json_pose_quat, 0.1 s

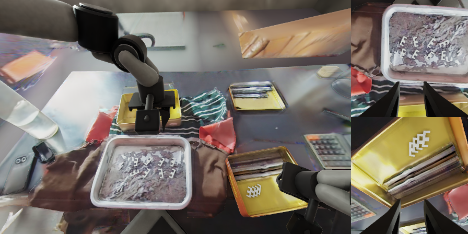R 537 -166 159, 25 9 -96, -29 96 1, 28. L 388 172 270, -20 -21 -96, -71 71 0, 29. Base. Camera 280 -4 590, 42 41 -81, 67 -74 -3
{"right": {"position": [0.537, -0.166, 0.159], "rotation": [0.132, -0.146, 0.980, 0.026], "gripper": 0.028}, "left": {"position": [0.388, 0.172, 0.270], "rotation": [0.135, 0.377, -0.915, 0.057], "gripper": 0.029}, "base": [0.000, 0.000, 0.000]}

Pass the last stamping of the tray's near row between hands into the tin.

{"right": {"position": [0.538, -0.168, 0.160], "gripper": 0.029}, "left": {"position": [0.387, 0.172, 0.270], "rotation": [0.135, 0.378, -0.914, 0.057]}}
